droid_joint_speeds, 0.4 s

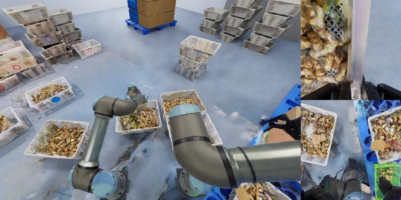R joints -1 -108 84 -56 -94 160, 111 -527 745, -6 19 -98, -94 -34 -1, 88. L joints 74 -25 64 -136 -111 68, 797 71 162, 2 -36 -93, 100 10 -2, 17. Camera -41 8 1238, 63 -1 -78, -3 -100 -1

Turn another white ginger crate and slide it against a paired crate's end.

[0.00, 0.00, 0.00, 0.00, 0.00, 0.00, 0.00, -0.01, 0.04, -0.10, 0.07, -0.02, 0.03, 1.00]
